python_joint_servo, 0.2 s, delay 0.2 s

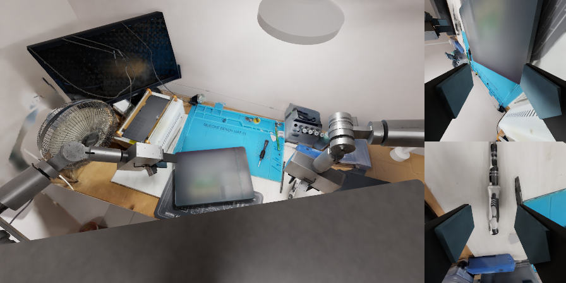R joints 145 -49 -3 103 -123 72 -70, 259 -353 60, 0 0 -100, 66 75 0, 48. L joints -109 -75 138 -78 113 -49 -16, 393 102 112, 8 -75 -66, 13 66 -74, 58. Torso joints 48. Base. Head -9 60. Camera 76 -10 769, 49 -7 -87, -15 -99 0
right.servo_j([2.529, -0.855, -0.057, 1.799, -2.151, 1.255, -1.225])
right.gripper.move(0.048)
left.servo_j([-1.900, -1.310, 2.408, -1.356, 1.980, -0.859, -0.282])
left.gripper.move(0.058)
torso.move(0.048)
base.move(0.000, 0.000, 0.000)
head.move(-0.150, 1.051)

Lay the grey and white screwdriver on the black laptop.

right.servo_j([2.497, -0.866, -0.075, 1.747, -2.176, 1.205, -1.237])
right.gripper.move(0.046)
left.gripper.move(0.057)
head.move(-0.150, 1.048)
